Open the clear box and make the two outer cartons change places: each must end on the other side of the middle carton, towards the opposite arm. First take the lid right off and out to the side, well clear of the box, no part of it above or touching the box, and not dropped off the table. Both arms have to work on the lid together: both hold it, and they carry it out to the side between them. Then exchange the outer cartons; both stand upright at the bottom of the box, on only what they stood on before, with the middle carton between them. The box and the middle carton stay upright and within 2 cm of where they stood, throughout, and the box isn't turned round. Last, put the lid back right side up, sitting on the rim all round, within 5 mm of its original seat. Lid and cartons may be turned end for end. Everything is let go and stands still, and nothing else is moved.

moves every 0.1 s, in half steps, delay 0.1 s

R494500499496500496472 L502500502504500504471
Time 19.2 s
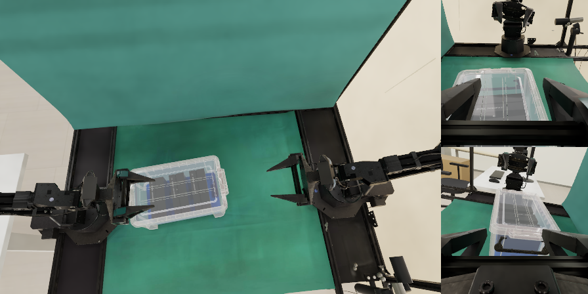C567 R532682300401512490512516402068 L448675294600503509509497400069

R490500499493500493472 L504500504507498509471
R474498496483504484483 L507496513518498518484
R462494495476506476500 L510490519528496523500
R449494491463510465500 L511490529541498536500
R439496486458512458500 L511492535548500544500
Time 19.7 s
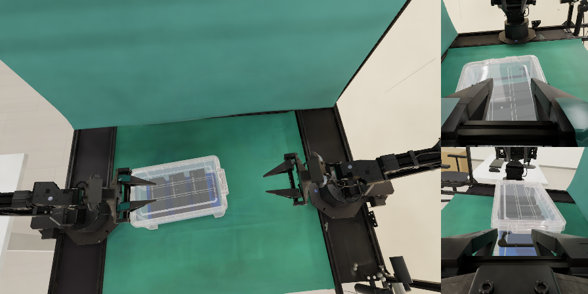C567 R527684300403524491510505401041 L448678295598516510508511401041

R435500484452518452500 L503494538552504551500
R435500484452522450500 L497498538549508555500
R439498484458524450500 L489500537543512556500
R441498483460526450500 L483502535541516558500
R445500481462530450500 L475504534537520558500
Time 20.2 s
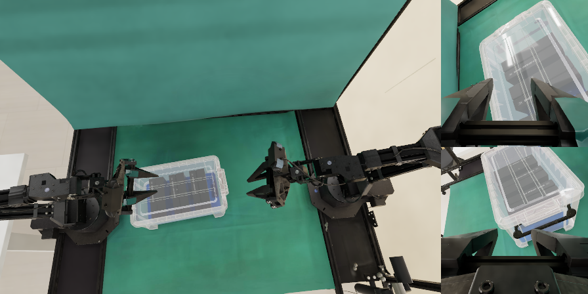C567 R514687298418557492487468406041 L448681302584552516486549414041

R449500481464534451500 L469506531535524557500
R455502482468536451500 L461510531529526557500
R459502482472538451500 L455512528525530556500
R465504483474542452500 L450514524521534556500
R470502481478544454500 L448516521517536556500
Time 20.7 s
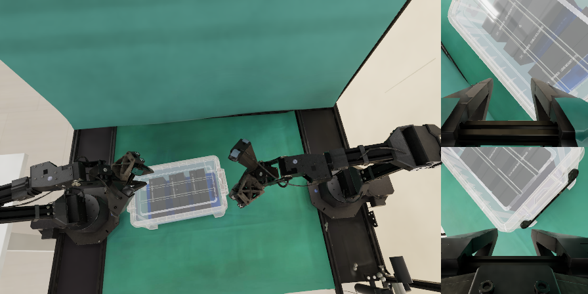C567 R504691296446584494444459427041 L440687307555582515442551436041

R474504482482548454500 L444520515509538555500
R478506482486548453500 L441524513505540555500
R481508484492548455500 L439526511498540550500
R485506487494548457500 L439526507494540548500
R491500487497540466500 L447524503490532539500
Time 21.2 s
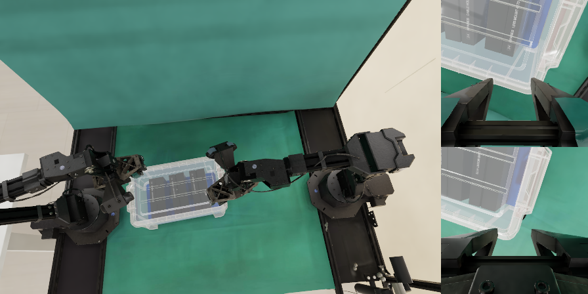C567 R499697295481598498409482462041 L427695309519598506409520465041

R495496490501532472500 L456518500491528531500
R497490490502522482500 L470510501492520519500
R499486490501514490500 L478506502495512512500
R499482490500506498500 L488500501497504506500
R501478490 L492498499
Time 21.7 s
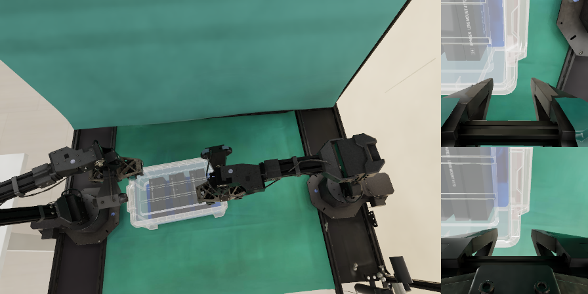C567 R498701294501600500402501482041 L420699310501600499402500481041

R501476492 L494498499
R501476492 L496496500
R501476492 L496496500
R501478492 L496496500
R500482496 L498496500
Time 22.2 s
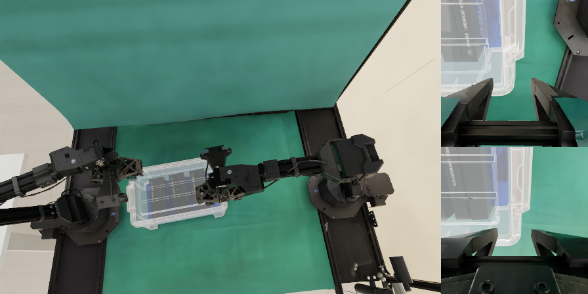C567 R498700294502600500401502483041 L419699309499600498402499482041

R502486498
R500490500
R500494500
hold
hold
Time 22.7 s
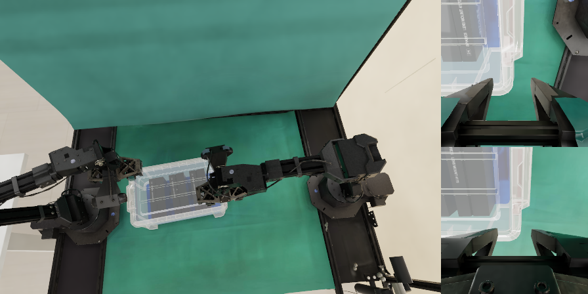C567 R498698293500600500402500483041 L419699309499600498402499482041

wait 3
R500512504 L504510504
R499522506 L505520509
R502532504 L503528508
R504538504 L500538502
R504534504 L496536498
R506530505 L496530498
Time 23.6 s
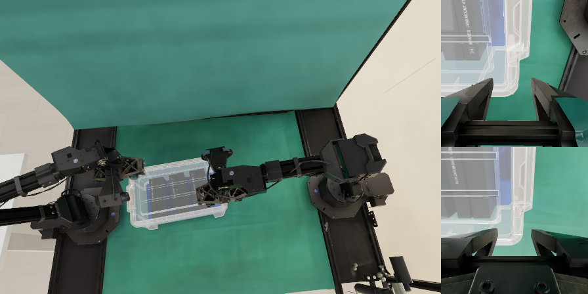C567 R497702293498600499402498483041 L420702311501600499402501481041

R506524505 L494522497
R506518505 L494516497
R504514504 L494512497
R504514504 L494512497
R504514504 L494512497
R504512504 L494512497
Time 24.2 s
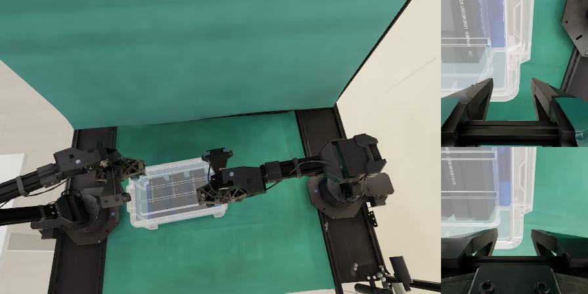C567 R497703293498600499402498483041 L420704311501600499402501481041

R502510504 L496508498
R502508504 L496506498
R500506502 L496504498
R500504502 L496504498
L498504498
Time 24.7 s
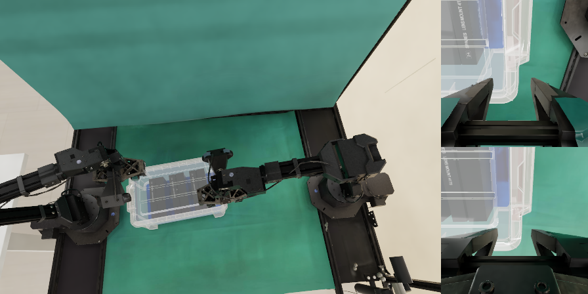C567 R498704293499600500402499483041 L420704311500600499402500481041

L498504498
L498504498
R500502502 L498504498
R500504502 L498504498
R500506500 L498504498
R500506500 L496504498
L496504498
L496504498
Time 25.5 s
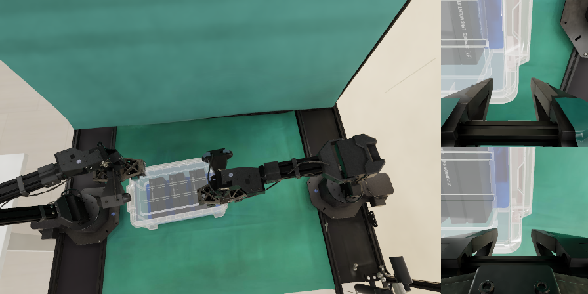C567 R498705293500600500402500483041 L420704311500600499402500481041

L496504498
L498504498
L498504498
L498504498
L498504498
L498504498
R500500500502500500492 L496500498498500500491
R500498500502500500492 L498496498498500500491
R502500500502500500469 L496498498498498502469
R502500498500500498473 L496500498500498502473
R502500498500500498486 L498498500500498502486
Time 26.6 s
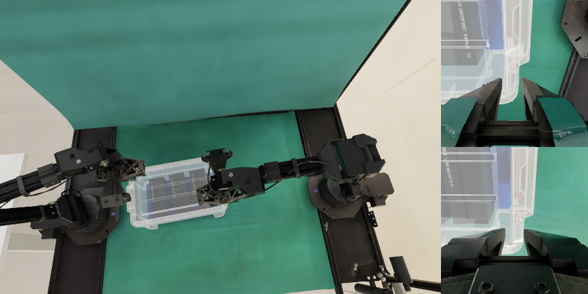C567 R497705294499600500402499483017 L420704311500600498402500482016

R500500498500500500495 L500500500500500500495
R500500498500500500495 L500500500500500500495
R500500498500500500495 L500500500500500500495
R500490498 L500490500
R500480498 L500480500
R498462498 L502462500
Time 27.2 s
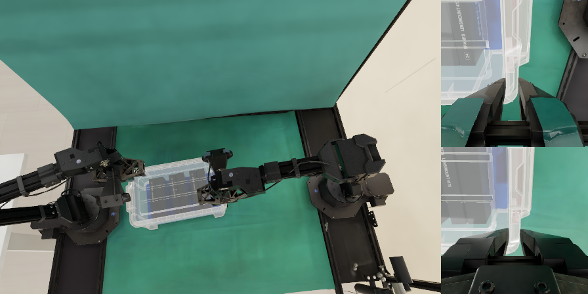C567 R498705294500600500402500483012 L419704310500600497402499482012

R500448498 L502448502
R501438484 L503438488
R505430470 L506432476
R512446439 L513448443
R516464409 L519466417
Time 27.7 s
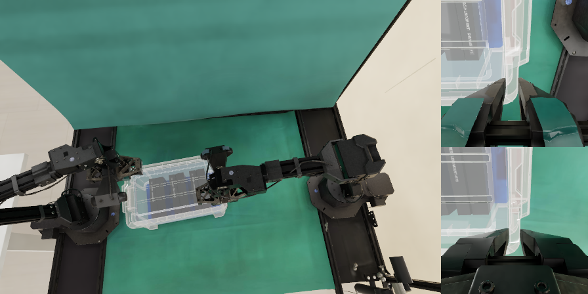C567 R498697292501600500402501483012 L420695308498600496402497481012

R521476377 L524482388
R523482359 L528488370503502494490
R523486351 L527492360
R526490350 L527494358
R526488348 L529496358
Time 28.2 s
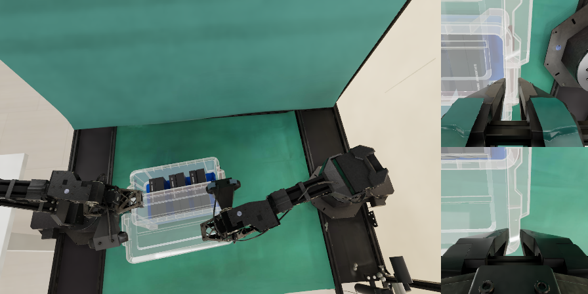C567 R503695265501600501401501483012 L424694281498600499402497480012

R528488348 L531496358
R525494358 L530502368
R524500372 L527508380
R519526403 L522534412
R514548429 L518558437
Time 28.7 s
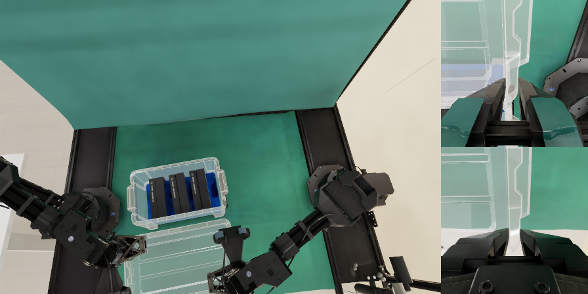C567 R507699237501600502401502484012 L429697254498600501402498481012

R508582459 L511590465
R506612480 L507616485
R503616490 L506622497
R503612492 L504616498
R505592492 L504596498
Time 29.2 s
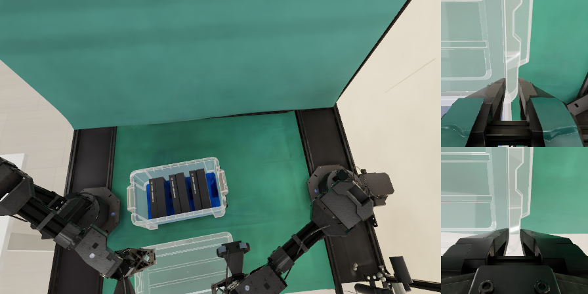C567 R508722231501600501401501483012 L430720248498600501402498481012

R505578490 L504582498
R503560490 L504564498
R503546490 L504552498
R505530490 L504536498
R505520490 L504524498
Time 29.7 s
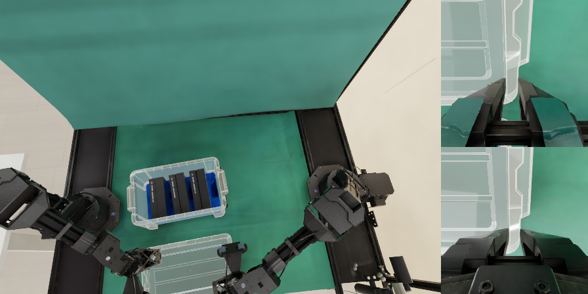C567 R508739231500600501401500483012 L430738248499600501402499481012

R505506490 L504510498
R505496490
R505492490 L504498498
R505492492
R505492492 L502496498
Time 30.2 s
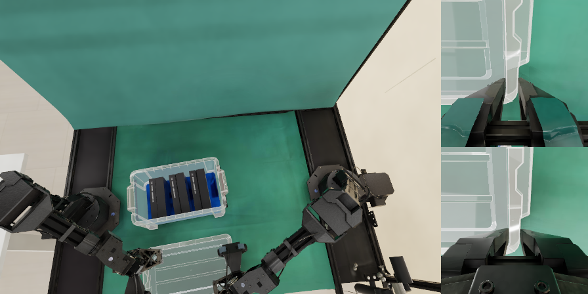C567 R508742231500600501401500484012 L430740248499600501402499481012

R503492492 L502496498
R503492492 L502496498
R503492492 L502496498
R503494494 L502496498
R503494494
R503494494
R501494494
R501494494
R500494496
R500494496
R500494496
R500496498
hold
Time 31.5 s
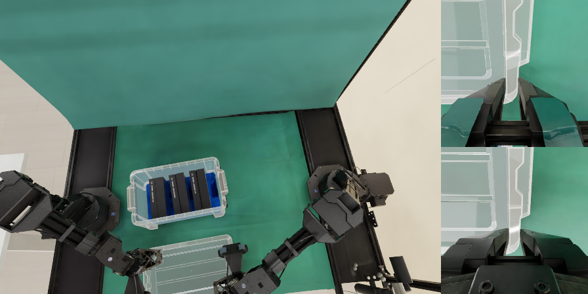C567 R508741230500600501401500483012 L431740248500600500402500481012

hold
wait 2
R498498500500500500514 L500498500500500500514
R500496500500500500508 L500496500500500500507
R498492500500500500520 L500494500500502500520
R489490509500504500514 L502490500500502500514
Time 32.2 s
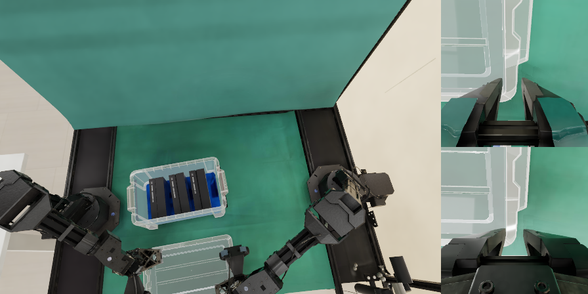C567 R510740228500600500402500481023 L430739248500600501402500480022

R484478517500506500508 L502476498500502500509
R484464519 L504462496
R482438522500506500534 L510432497498502498532
R479420530500506500534 L514408497498502498531
R469412559500506500521 L521380514498502498518
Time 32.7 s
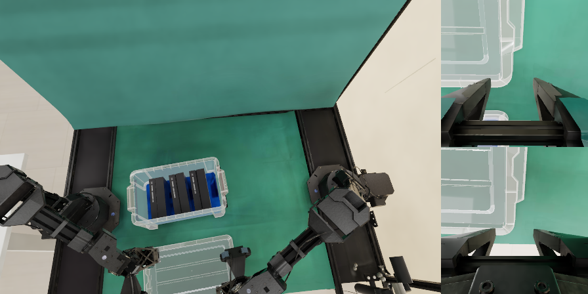C567 R511732228500600500402500480055 L429732249498600502402499480054

R458414587500506500505 L527362531
R443416623502510500500 L530358549
R437416643502510500500 L529362559
R438416653502510500500 L521394578
R440416653500508500500 L514420594
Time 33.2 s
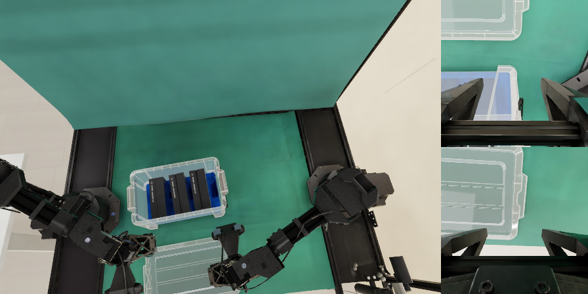C567 R505713245500600500402500479068 L433705258498600501402498481064

R438426653500508500500 L506456617
R436436657502508500500 L500478635
R429464662502508498500 L494494632
R423482666502508500500 L491502620
R421504668502510498500 L492504590
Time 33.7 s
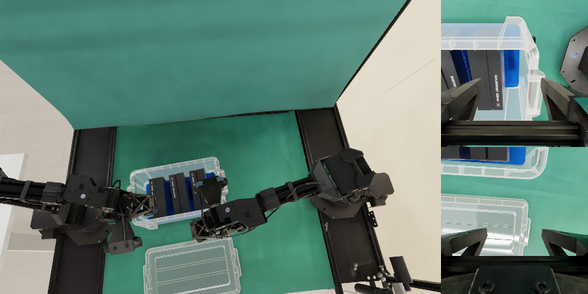C567 R493696273498600499403498477068 L432697285500600499402499481064

R423520664502510496500 L496504566
R435534641503510494500 L501504536
R447544622503510494500 L503504516
R464570587500508496500 L506502505
R476588562500508496500 L506502501
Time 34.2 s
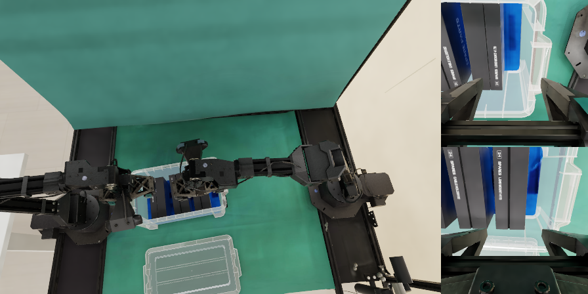C567 R480698299498600500402498479068 L431697295499600499402499480064

R488592543500506496500 L506502501
R497586536501506494500 L506502501
R499562532501508494500 L506502501
R499542530501508494500 L504502500
R501532532501508494500
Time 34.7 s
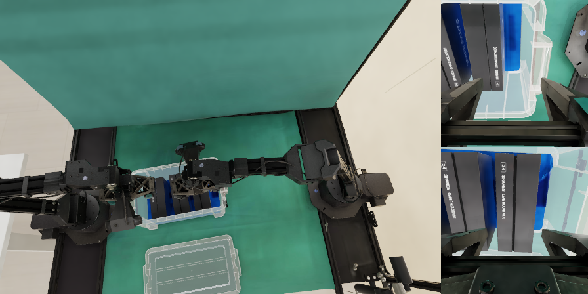C567 R477709301497600500402497478068 L431697295499600499402499481064

R501528532501508494500
R501528532501508494500
R501528530501508494500
R502520526501506494500
R500512518
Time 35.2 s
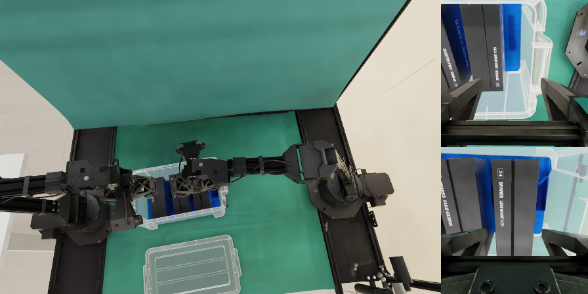C567 R477712304499600500402499480068 L431697295499600499402499481064

R501506508
hold
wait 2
R498512500
R498524500
R500534500
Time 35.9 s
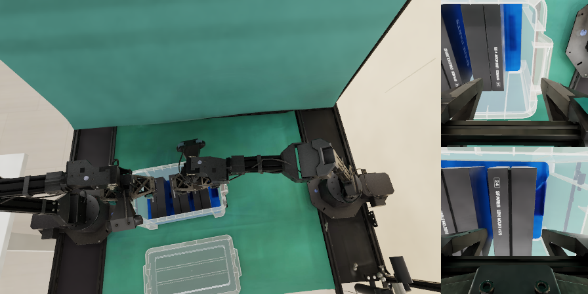C567 R477714305500600500402500481068 L431697295499600499402499481064

R502540500
R502534500
R502526500
R502518498
R500510498
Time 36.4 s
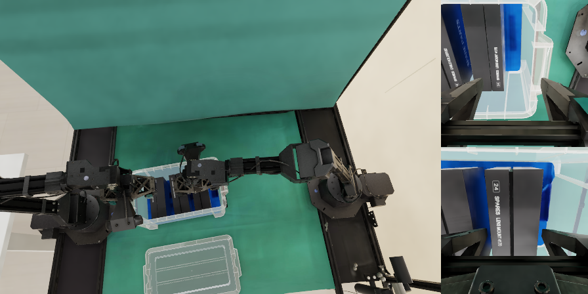C567 R477720305500600500402499481068 L431697295499600499402499481064

R500508498500500500496
R500508498
R500508498500500500491
R502506498500500498493
R502506498
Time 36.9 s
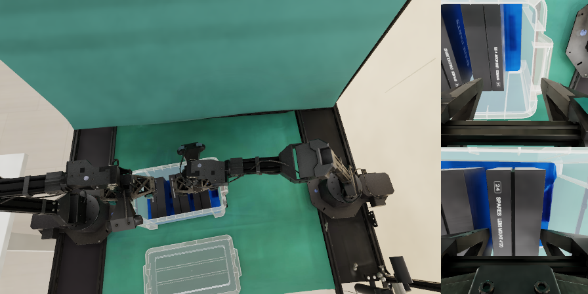C567 R476720305499600500402499481060 L431697295499600499402499481064

R502504498
hold
hold
R500498500500500502485
R500498500500500502485
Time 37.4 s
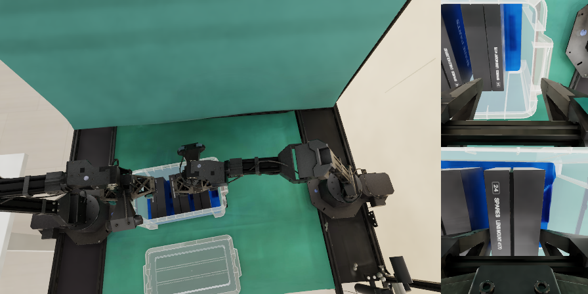C567 R477721305500600500402500481056 L431697295499600499402499481064

R500498500500500500490
R500498500500500500491
R500498500500500500491
R500498500500500500491
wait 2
R500482500
R500466498
R496434500
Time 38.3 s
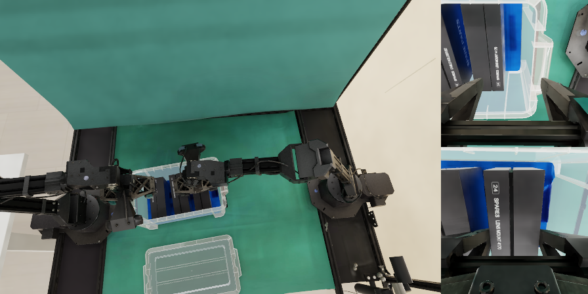C567 R477720305501600500402501481053 L431697295499600499402499481064

R494406499
R494372499
R496350500499500506490
R496344500499500514490
R498358500498500518490
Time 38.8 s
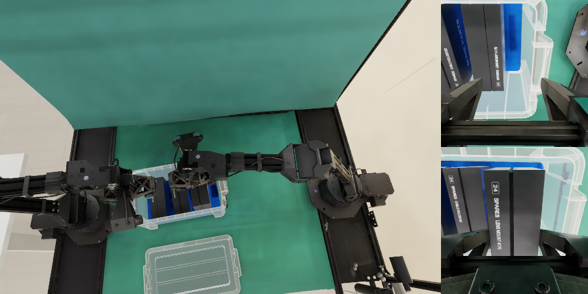C567 R477698305500600500402500481053 L431697295499600499402499481064

R498390518496500520490 L514504503
R499410534496502522490 L526508506
R502440572496502518490 L543522508
R505452601499502516490 L555534511
R508464631499502514490 L543552508
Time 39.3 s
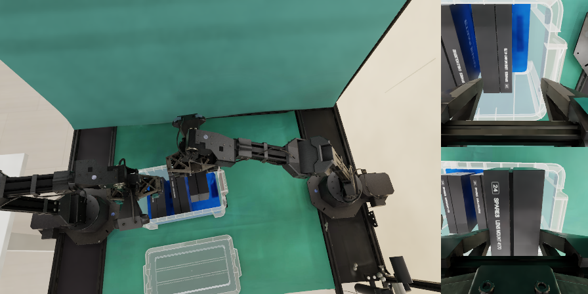C567 R477682312491600498402490481053 L436700296499600499402499481064

R511474650499502514490 L528564504
R512480654499504516490 L510560501
R511480650498504518490 L498556500
R507498619499502512490 L494536499
R504518595499500508490 L492522499
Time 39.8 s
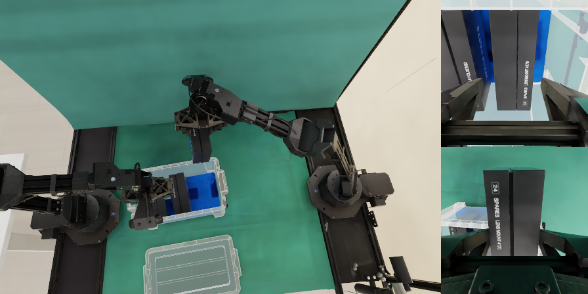C567 R479680344483598497403483484053 L442710297501600499402500481064

R499560558501498494490 L492512499
R497592532503498484490 L492510499
R497624512504496478490 L494506499
R498640504504496476490 L496504500
R497630494504496480490
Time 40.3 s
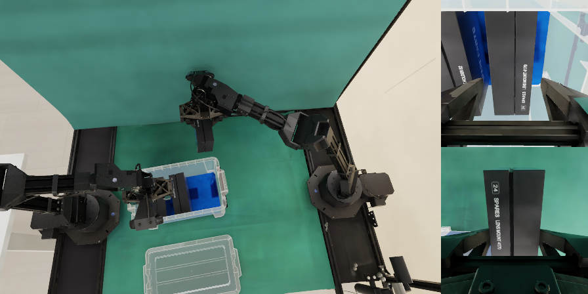C567 R480697356491600499402491485053 L441712297499600499402499481064

R495616490503496484490
R495592490501496492490
R495580490
R495562493
R495554493
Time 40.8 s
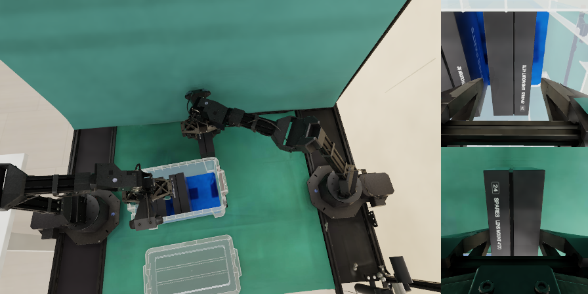C567 R480720356500600500401500483053 L441712297499600499402499481064

R497540494
R497530494
R497516494
R497508492
R497502494
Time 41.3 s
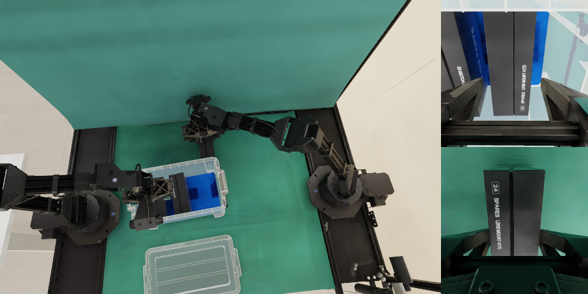C567 R480727356500600500401500483053 L441712297499600499402499481064

R497502494
R497502494
R497500494
R497500494
R499502494
R498500496
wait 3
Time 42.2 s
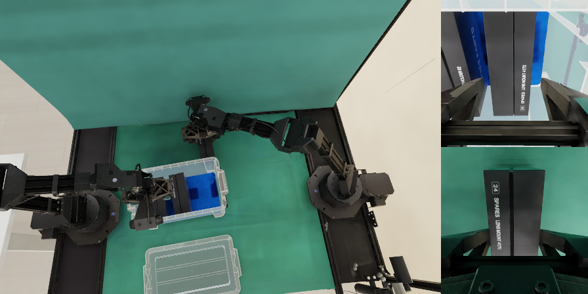C567 R480727355500600500402500483053 L441712297499600499402499481064

hold
R500504500 L500512500
R500504500 L500526500
R500502500500502500514 L502534500
R500502500500502500514 L500538500
R502500500500500500510 L500530500
R502498500 L500524500
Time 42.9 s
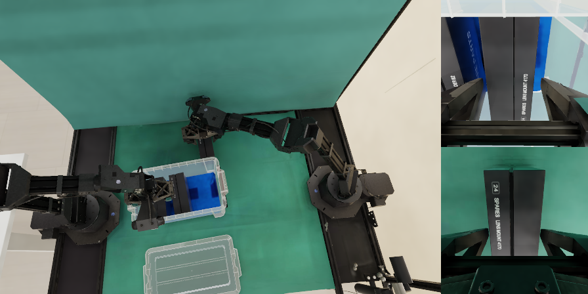C567 R479727355500600500402500483065 L441717297499600499402499481064

R500484500 L502514500
R500470500 L500508500
R504444498 L500504500498500500494
R506422499 L502502500498500500494
R529412491 L502502500500500500491
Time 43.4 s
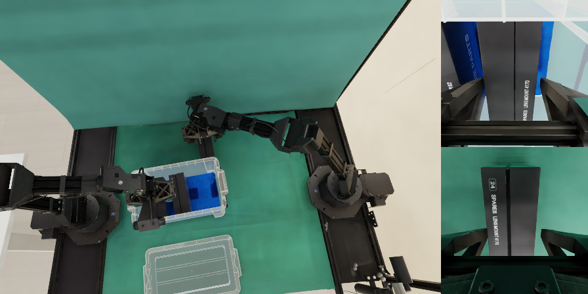C567 R481725355502600499402502483065 L441720297500600499402499481061

R550410482503500506500 L500500502500500500493
R583422467503500506500 L500500502500500500482
R606432457 L500500502500500500485
R614440438 L500500500500500500489
R615446424 L500500500500500500490
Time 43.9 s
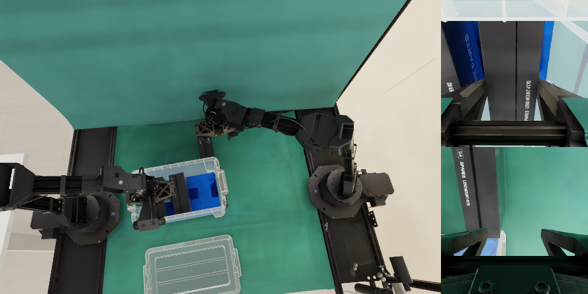C567 R496710349500600500402500483066 L441720297500600499402499481049

R597460398 L500484500500500500490
R583472381 L500468500
R558486365500500500475 L502434500
R541494357500500498475 L510402503
R531502354500498498485 L512380503501500494490
